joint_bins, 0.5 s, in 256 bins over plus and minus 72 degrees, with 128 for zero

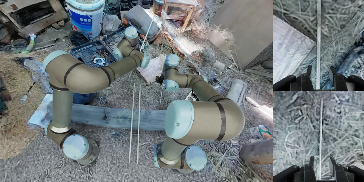R joints 90 -81 120 -135 -91 6, 490 -168 83, 9 0 -100, 8 100 1, 33. L joints 58 -59 87 -134 -86 -13, 705 56 118, 26 -7 -96, 28 96 1, 37. Camera -93 -7 1045, 47 3 -88, 8 -100 1

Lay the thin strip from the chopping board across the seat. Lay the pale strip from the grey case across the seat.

127 140 125 119 128 128 96 129 139 119 126 128 129 108
